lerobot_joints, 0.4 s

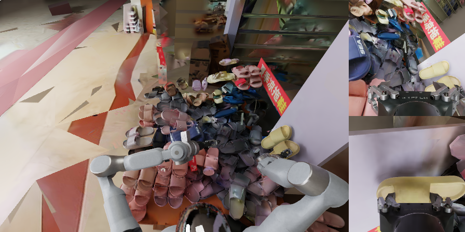R joints -95 -68 14 111 -63 14 -39, 522 -604 362, 56 -70 -44, -7 49 -87, 78. L joints 153 53 -132 -112 -154 3 -49, 515 -139 460, 56 -68 -47, -29 -69 66, 101. Camera -59 70 1263, 69 2 -72, 5 -100 1
{"right_j1.pos": -94.8, "right_j2.pos": -67.8, "right_j3.pos": 14.3, "right_j4.pos": 111.2, "right_j5.pos": -63.2, "right_j6.pos": 14.1, "right_j7.pos": -39.0, "right_grip.pos": 76, "left_j1.pos": 153.2, "left_j2.pos": 53.5, "left_j3.pos": -132.3, "left_j4.pos": -111.9, "left_j5.pos": -153.7, "left_j6.pos": 3.1, "left_j7.pos": -49.1, "left_grip.pos": 99}

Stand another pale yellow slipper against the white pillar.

{"right_j1.pos": -95.2, "right_j2.pos": -67.6, "right_j3.pos": 14.0, "right_j4.pos": 111.0, "right_j5.pos": -63.5, "right_j6.pos": 13.7, "right_j7.pos": -39.4, "right_grip.pos": 36, "left_j1.pos": 153.4, "left_j2.pos": 53.5, "left_j3.pos": -132.5, "left_j4.pos": -111.9, "left_j5.pos": -153.6, "left_j6.pos": 3.2, "left_j7.pos": -49.3, "left_grip.pos": 100}
